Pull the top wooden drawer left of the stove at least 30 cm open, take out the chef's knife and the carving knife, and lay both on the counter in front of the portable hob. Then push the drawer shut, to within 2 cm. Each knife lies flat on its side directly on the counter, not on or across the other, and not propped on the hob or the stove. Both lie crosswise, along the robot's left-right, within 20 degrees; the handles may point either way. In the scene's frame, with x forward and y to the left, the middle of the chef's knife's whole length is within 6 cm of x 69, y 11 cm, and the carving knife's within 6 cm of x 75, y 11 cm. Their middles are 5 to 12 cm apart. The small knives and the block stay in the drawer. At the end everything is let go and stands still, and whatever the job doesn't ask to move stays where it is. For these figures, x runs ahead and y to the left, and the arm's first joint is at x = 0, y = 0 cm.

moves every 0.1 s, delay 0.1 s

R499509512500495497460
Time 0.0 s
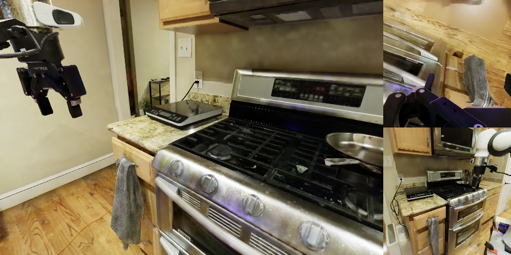C520 R432536350507600505406505534089e385460235

R498519523501489495460
R496527534501484492461
R497533538500482491471
R497534540499481490480
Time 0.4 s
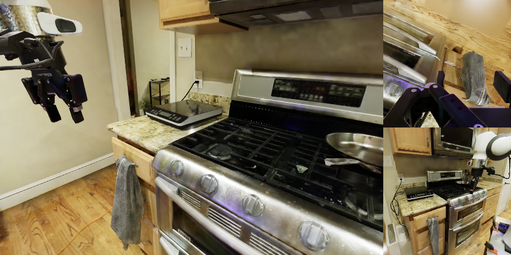C520 R431540356511599508404509526062e387458238

R498534541499480490489
R498534542499480490500
R498533542500480490500
R497534542500480491500
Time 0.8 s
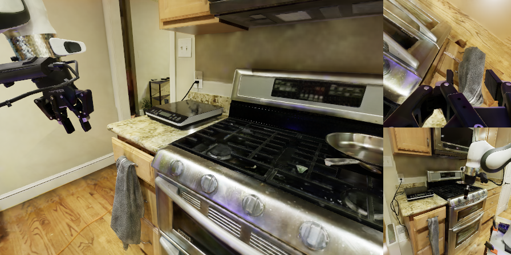C520 R430550367519597512402518509046e391451248

R497534542500480491500
R496534543499480491500
R497534543499480491500
R498533545500481490500
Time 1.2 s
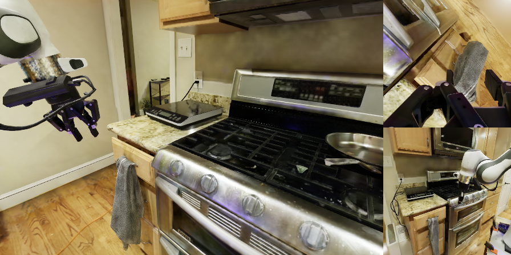C520 R428559378526595517404528491046e393445263

R500532547500482491500
R500532548500483491500
R499533549501483492500
R497533551501483492500
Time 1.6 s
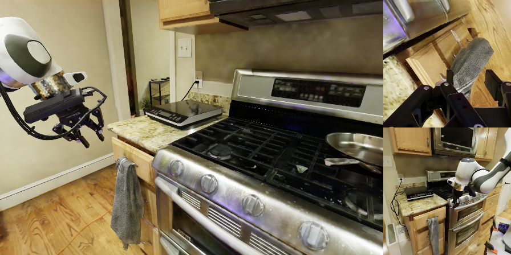C520 R428568388532592523412538472046e396442279

R496534551501483493500
R495535552501484494500
R495535553502484495500
R494535554502484495500
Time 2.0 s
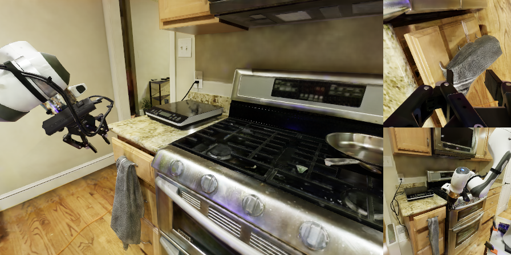C520 R427577400537588530423547456046e402443297

R494534552502484495500
R496526542502489497500
R497523538502491497500
R498519535502491496500
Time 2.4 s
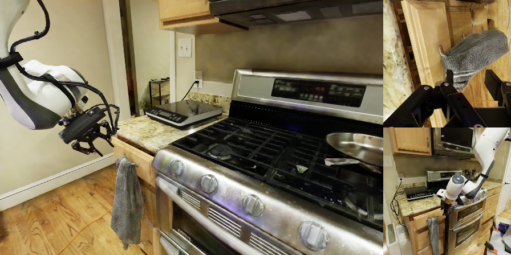C520 R426586410536586536434551445046e412447312

R498516533502492495500
R497514529502493496500
R496512526502494496500
R497510523502495497500
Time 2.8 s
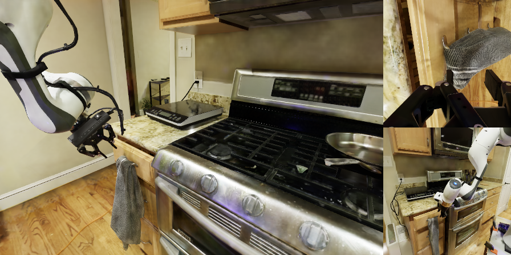C520 R425591417536584540441554440046e416451319

R498508521503496497500
R499506519503496498500
R499506518502497498500
R499506517502497498500
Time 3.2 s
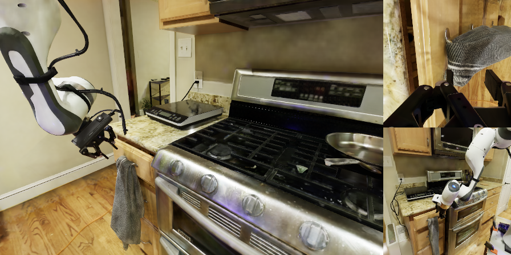C520 R425593420536583542445555437046e418453323

R499505516502497498500
R500504514502498498500
R500502512
R501500510
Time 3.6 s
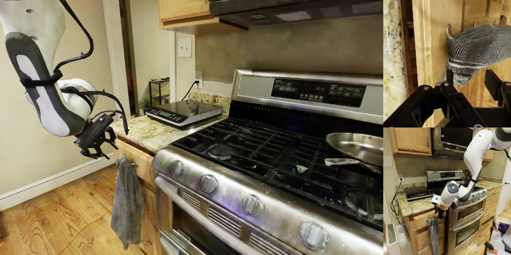C520 R424595422536583543448556436046e419455325

R501499509
R501499508
R501499508
R500500507
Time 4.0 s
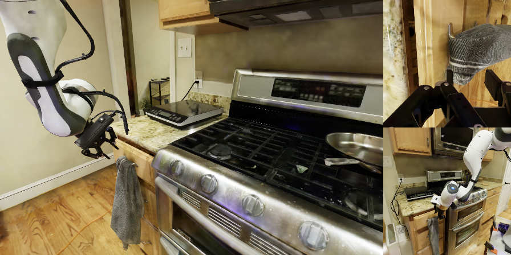C520 R424595423536582544448557436046e419455326

R500500505
R501501502
hold
hold
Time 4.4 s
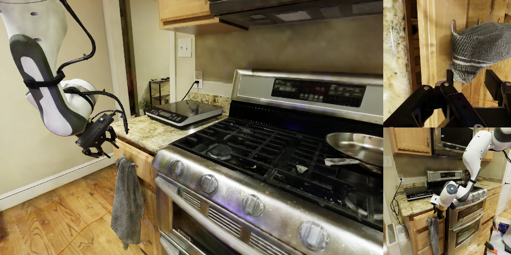C520 R424595425536582545448558437046e419456326

hold
hold
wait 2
R506511506
R513522512
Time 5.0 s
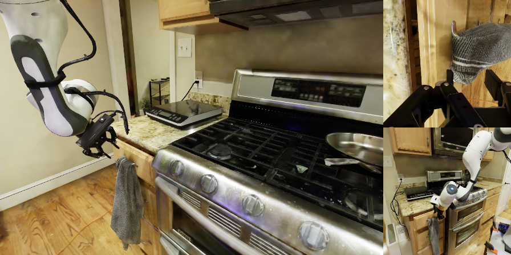C520 R425595425537582545448558437046e420456327

R518531517
R515530516
R512530515
R509526514
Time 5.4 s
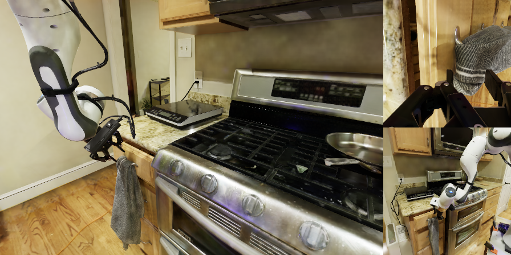C520 R429602428537582544449558437046e423460332

R508522513
R507518512
R505513509
R503511507
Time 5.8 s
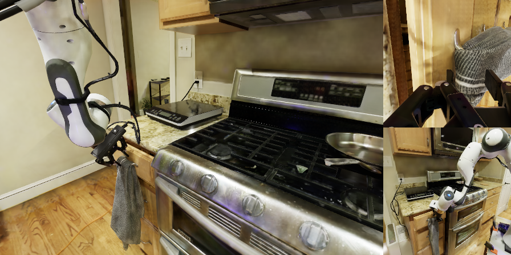C520 R432608431537582544448557436046e426465336

R501510505
R501510504
R501510504
R501510503
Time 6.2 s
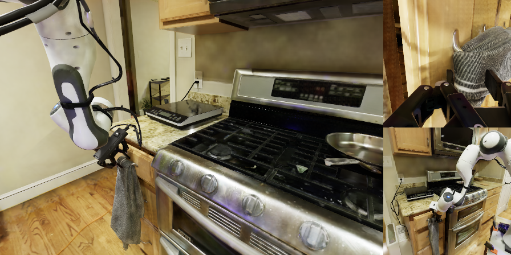C520 R433611432537582544448557436046e428468338

R500508503
R500506503
R500505502
R500505502500500501460
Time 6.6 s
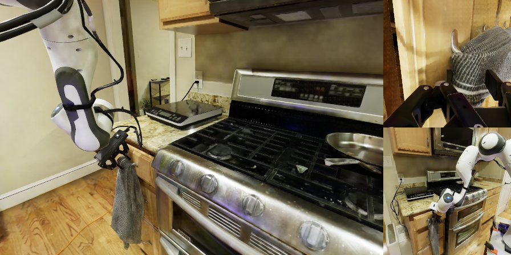C520 R433612432537582545449558437047e428469339

R500505502500500501460
R500505502500500501460
R500504502500500501460
R500504502500500500460
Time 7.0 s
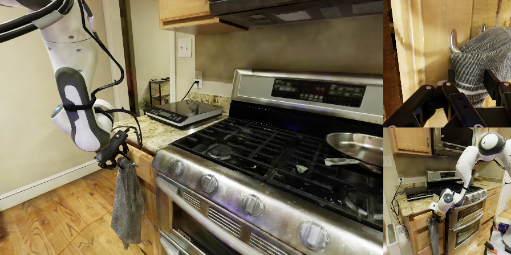C520 R433613432537582545448558437043e428469339

R500503502500500500460
R499503502
R499503501
R499503500
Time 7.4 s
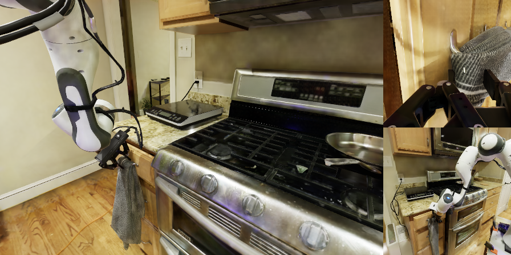C520 R433613432537582545448558437042e428469339

R498503500
R498503500
R498503500
R498503500
R498503500
R498503500
R498503500
R498503500
R492501492499500501490
R486499484
R477499472
R467499461498500502490
R459499450497500502490
R453500441496500502490
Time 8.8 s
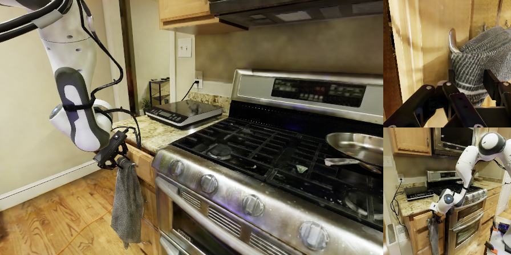C520 R431612431537581546448559438041e427468339

R450502436496499503461
R450505433495499503466
R459507442495499503472
R460508442495499503476
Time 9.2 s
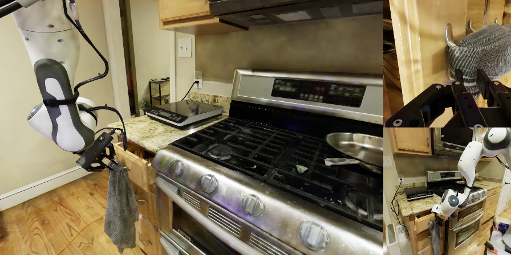C520 R422610422537581546448559438023e422463335

R460508442495500503479
R458508439495500503482
R456509435494500503486
R453509432494499503488
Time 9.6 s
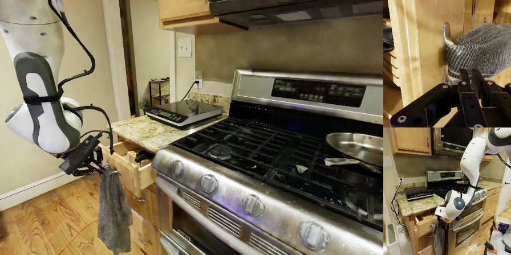C520 R414610413536581545448558438011e418460332

R453509431494500503491
R453510429493500504495
R464511440493501503500
R469507443494501502500
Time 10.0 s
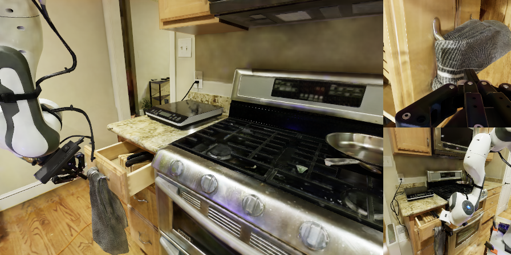C520 R402612400533583544447555436001e414457330

R477499452497502500500
R478495452498502499500
R477492450
R477489449499501497500
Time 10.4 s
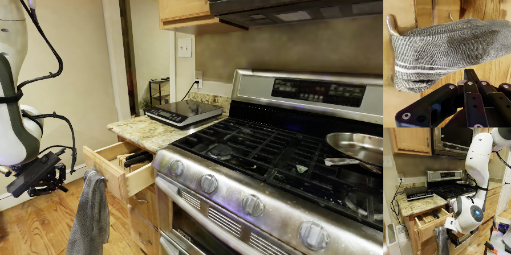C520 R391615388530587540445550433001e410457330

R478487449499501497500
R481486450500501496500
R483486450500501496500
R490486458501501496500
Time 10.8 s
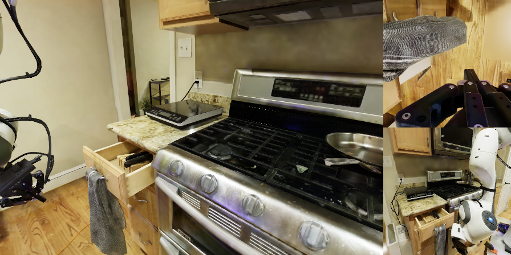C520 R380616376528588538444547432001e405455328

R498487467501501496500
R507488478501502495500
R513489484501502495500
R514490488501501495540
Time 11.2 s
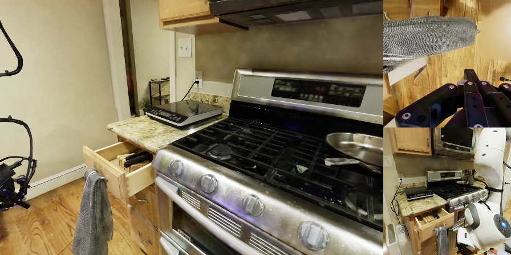C520 R375615370528588538444547432001e402453326

R514491488501501495540
R514491488501501495540
R514491488501501496537
R512491491501500496528
